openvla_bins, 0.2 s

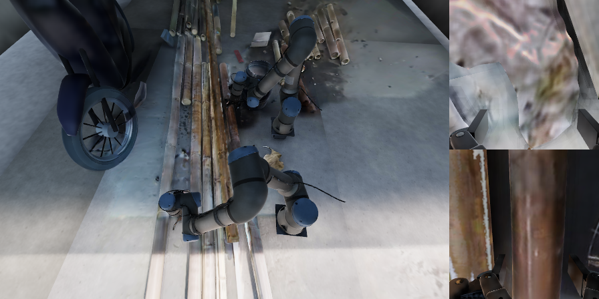R 56 -317 1441, -16 51 84, 98 -1 19, 66. L -272 397 1118, -1 51 86, 95 28 -16, 88. Camera 1191, 0 -51 -86

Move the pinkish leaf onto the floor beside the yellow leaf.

128 128 128 128 128 128 193 128 128 129 128 128 128 255
